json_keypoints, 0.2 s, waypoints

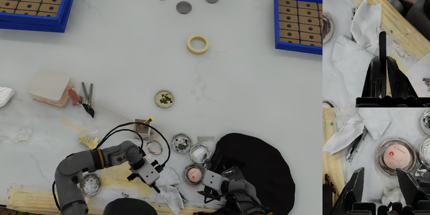R 200 -192 51, 13 61 -78, 97 -24 -3, 47. L 186 -11 55, -45 -48 -76, -74 67 1, 10. Camera 39 -40 1030, 42 2 -91, 11 -99 2
{"right": {"points": [184.7, -265.0, 144.7, 167.4, -183.9, 51.6, 232.8, -199.9, 49.9]}, "left": {"points": [239.1, 46.9, 145.3, 174.5, -0.6, 54.8, 196.9, -20.8, 54.4]}}

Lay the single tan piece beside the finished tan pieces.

{"right": {"points": [189.1, -267.6, 155.3, 160.6, -199.1, 56.9, 217.0, -199.2, 56.6]}, "left": {"points": [252.6, 65.2, 156.8, 195.5, -2.1, 74.6, 215.7, -15.0, 74.6]}}
